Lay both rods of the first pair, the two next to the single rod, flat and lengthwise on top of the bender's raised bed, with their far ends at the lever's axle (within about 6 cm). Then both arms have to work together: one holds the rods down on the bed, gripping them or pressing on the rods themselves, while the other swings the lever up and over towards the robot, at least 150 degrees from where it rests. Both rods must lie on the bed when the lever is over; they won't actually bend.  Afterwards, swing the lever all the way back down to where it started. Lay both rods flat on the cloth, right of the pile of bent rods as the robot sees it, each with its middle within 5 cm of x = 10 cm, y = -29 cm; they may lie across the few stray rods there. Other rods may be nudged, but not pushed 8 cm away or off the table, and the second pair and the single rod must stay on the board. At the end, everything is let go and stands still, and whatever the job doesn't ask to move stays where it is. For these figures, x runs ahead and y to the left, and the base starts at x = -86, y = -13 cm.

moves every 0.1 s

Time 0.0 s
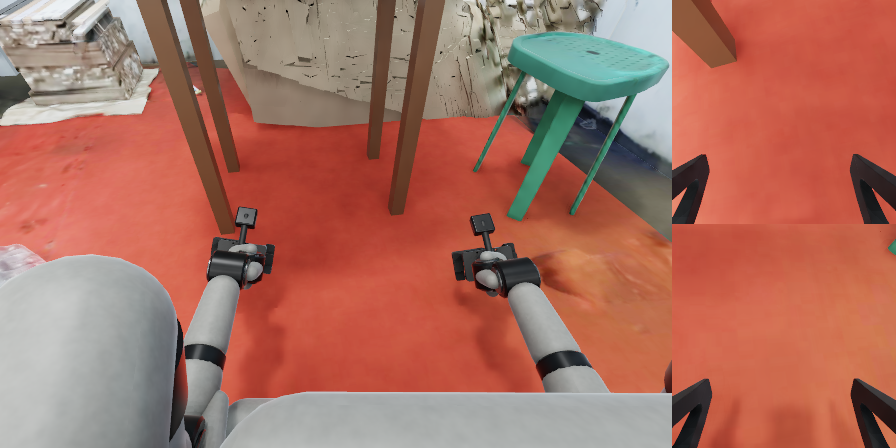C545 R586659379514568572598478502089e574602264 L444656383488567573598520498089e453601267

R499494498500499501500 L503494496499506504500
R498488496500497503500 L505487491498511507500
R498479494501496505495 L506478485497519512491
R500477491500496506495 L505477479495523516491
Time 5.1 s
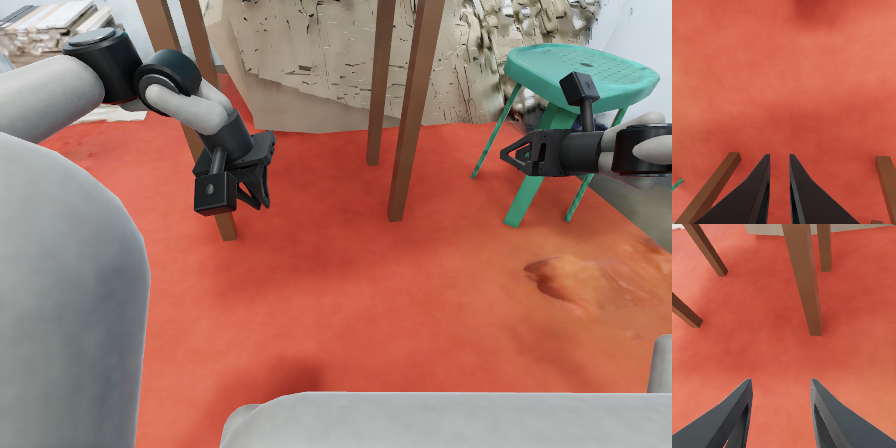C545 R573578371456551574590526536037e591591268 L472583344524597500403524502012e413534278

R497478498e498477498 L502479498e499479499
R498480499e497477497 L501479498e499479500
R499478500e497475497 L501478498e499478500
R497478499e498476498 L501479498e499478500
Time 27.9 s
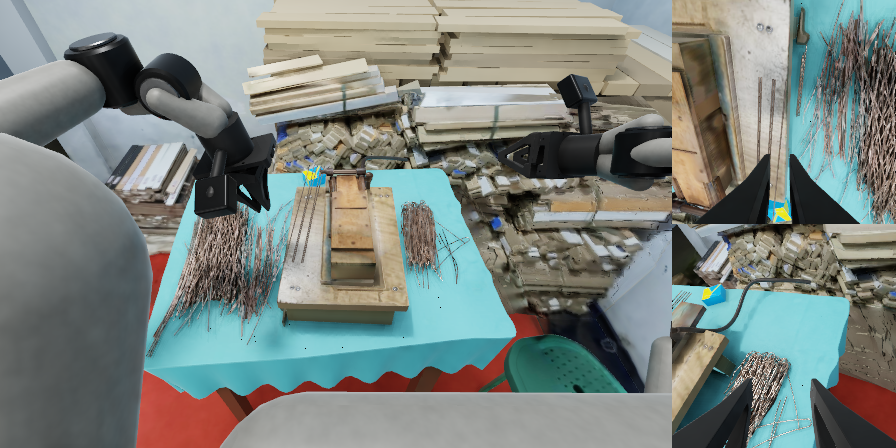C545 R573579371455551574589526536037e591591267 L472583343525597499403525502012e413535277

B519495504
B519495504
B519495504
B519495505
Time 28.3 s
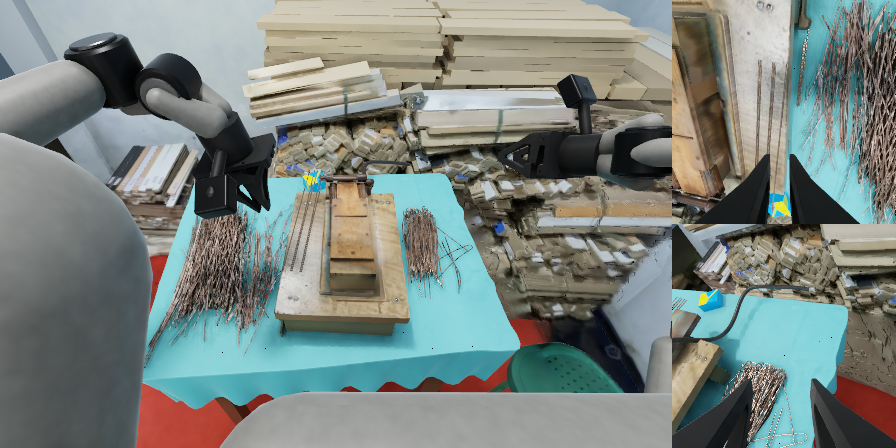C545 R573579371455551574589526536037e591591267 L472583343525597499403525502012e413535277

B519496505
B519495504
B519495504
B519495504
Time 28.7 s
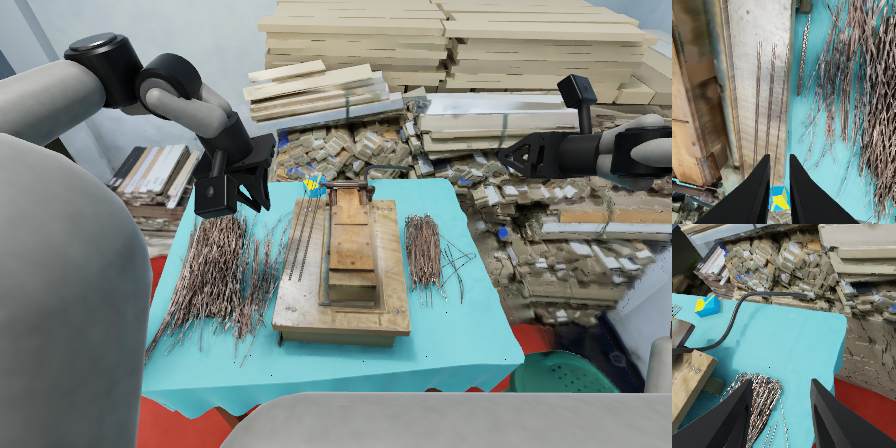C545 R573579371455551574589526536037e591591267 L472583343525597499403525502012e413535277

B519496504
B519496504
B519496505
B514497503
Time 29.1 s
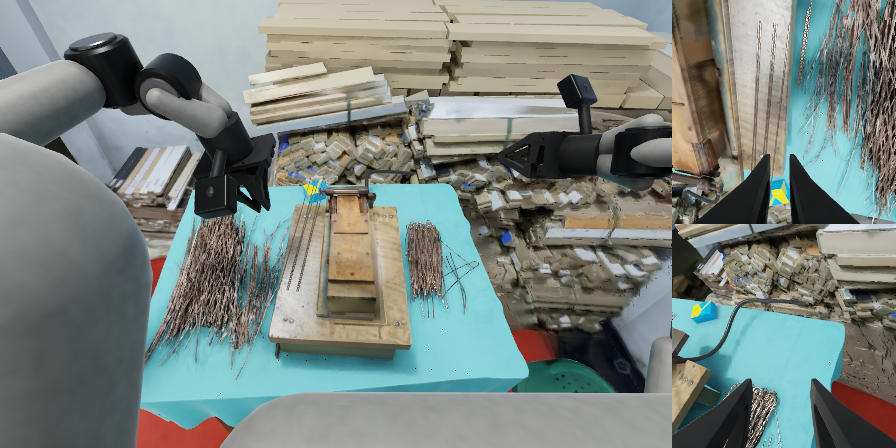C545 R573579371455551574589526536037e591591267 L472583343525597499403525502012e413535277

B509498502
B505499501
hold
hold
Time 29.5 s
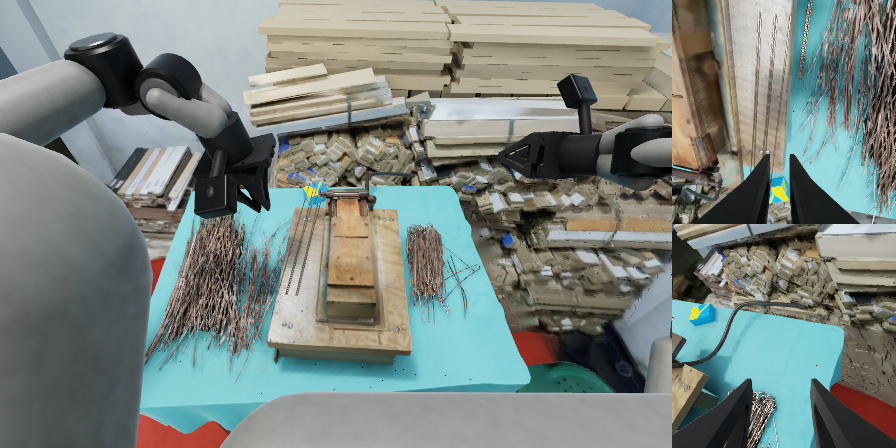C545 R573579371455551574589526536037e591591267 L472583343525597499403525502012e414535278

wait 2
L506504504500502504500
L511509508500503507500
L518515513501506512500
L520519516502507515500e525498530
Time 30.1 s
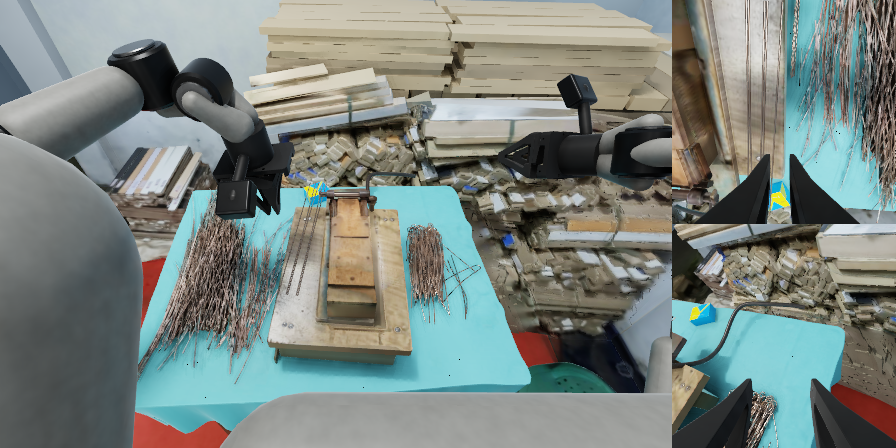C545 R573579371455551574589526536037e591591267 L476589346511599498401511508012e418538284

L522522514501507513500e525496528
L518516514502505508500
L512512512502503505500
L506516505500501503500e510497508
